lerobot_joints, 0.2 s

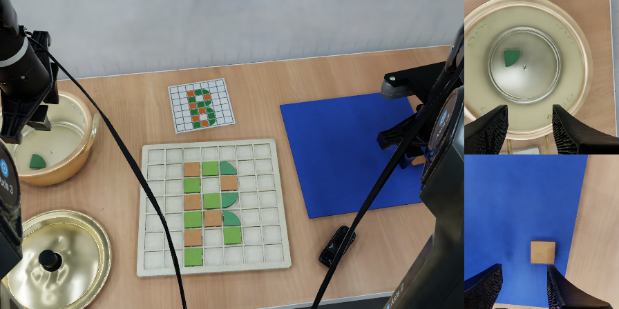R joints -33 112 -73 -1 58 -36, 304 -336 37, -2 0 -100, 12 -99 0, 44. L joints 7 109 -88 0 68 -71, 396 220 116, 12 2 -99, 98 -18 12, 42. Camera -31 -5 655, 51 -6 -86, -11 -99 0
{"right_j1.pos": -33.3, "right_j2.pos": 111.6, "right_j3.pos": -72.8, "right_j4.pos": -1.2, "right_j5.pos": 58.0, "right_j6.pos": -36.1, "right_grip.pos": 44, "left_j1.pos": 7.0, "left_j2.pos": 109.0, "left_j3.pos": -87.8, "left_j4.pos": 0.3, "left_j5.pos": 67.8, "left_j6.pos": -71.2, "left_grip.pos": 42}

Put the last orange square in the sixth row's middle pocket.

{"right_j1.pos": -34.1, "right_j2.pos": 112.6, "right_j3.pos": -73.1, "right_j4.pos": -0.8, "right_j5.pos": 56.6, "right_j6.pos": -36.9, "right_grip.pos": 46, "left_j1.pos": 7.0, "left_j2.pos": 109.0, "left_j3.pos": -87.8, "left_j4.pos": 0.3, "left_j5.pos": 67.8, "left_j6.pos": -71.2, "left_grip.pos": 43}
